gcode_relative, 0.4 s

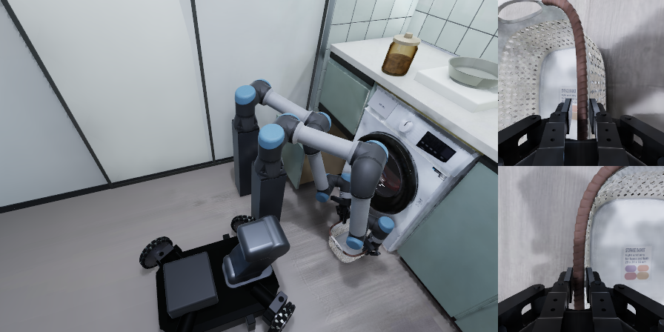R 481 -589 59, -3 1 -100, -10 99 1, 13. L 471 -364 58, -22 -52 -82, -12 85 -51, 19. Camera -381 -1042 1438, 22 68 -70, 95 -31 0

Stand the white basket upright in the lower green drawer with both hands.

T1 G91 G1 X-13.1 Y-0.1 Z20.7 A0.0 B0.0 C0.0 S0.3
T2 G91 G1 X-12.4 Y1.1 Z20.5 A0.0 B0.1 C0.2 S0.1
